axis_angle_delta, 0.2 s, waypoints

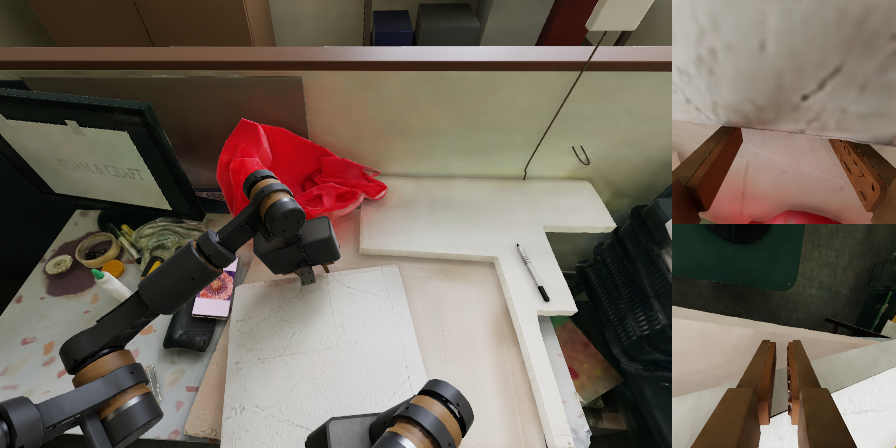R 292 11 38, -10 38 -92, -13 91 39, 6. L 608 64 44, 5 -19 -98, -14 97 -20, 48. Base. Camera 271 -1 646, 61 3 -79, 1 -100 -3

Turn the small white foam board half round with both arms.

right position: -0.1 -0.1 0.0; rotation: 0.45 0.13 -0.88 0.2; gripper: 0.4
left position: 0.0 0.0 -0.1; rotation: 0.74 -0.67 0.07 0.5; gripper: 4.8
base: 0.0 0.0 0.0
